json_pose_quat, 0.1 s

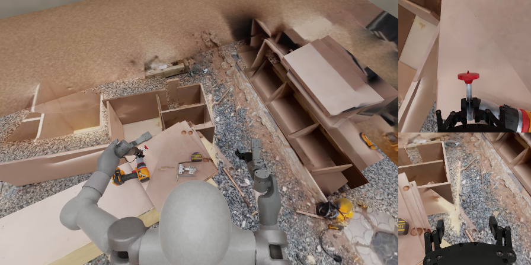R 472 -232 271, 82 9 -56, 12 -99 2, 70. L 513 387 99, 38 -10 -92, -67 -71 -20, 9. Camera -3 8 1272, 50 1 -87, 5 -100 1
{"right": {"position": [0.472, -0.232, 0.271], "rotation": [0.022, -0.881, -0.059, -0.469], "gripper": 0.070}, "left": {"position": [0.513, 0.387, 0.099], "rotation": [0.028, -0.904, 0.377, -0.201], "gripper": 0.009}}

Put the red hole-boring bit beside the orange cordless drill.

{"left": {"position": [0.500, 0.439, 0.093], "rotation": [0.033, -0.909, 0.366, -0.195], "gripper": 0.000}}
